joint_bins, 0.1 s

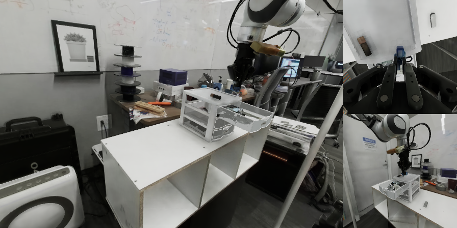R joints -19 16 10 -103 -3 120 5, 626 -105 223, 2 1 -100, -23 -97 -2, 12. Camera 272 529 359, 71 -60 -38, -62 -78 8

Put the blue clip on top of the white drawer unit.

128 132 128 130 127 130 123 0
